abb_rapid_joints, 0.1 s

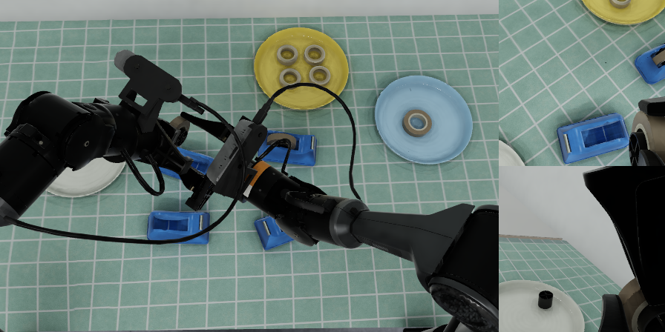R joints 51 101 -44 -2 -49 -21, 291 72 205, 60 80 -3, 77 -56 31, 51. L joints -32 77 -68 -7 50 8, 289 87 229, 43 -34 -84, -60 -80 1, 12. Camera -1 0 858, 35 -3 -93, -3 -100 3
T_ROB_R: MoveAbsJ [50.9,100.8,-44.3,-1.9,-48.7,-20.9], vmax, fine, tool0;
T_ROB_R: g_MoveTo 50.9;
T_ROB_L: MoveAbsJ [-31.9,77.1,-68.2,-7.0,49.8,7.9], vmax, fine, tool0;
T_ROB_L: g_MoveTo 11.6;

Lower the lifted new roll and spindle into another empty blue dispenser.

T_ROB_R: g_MoveTo 47.1;
T_ROB_L: g_MoveTo 2.5;
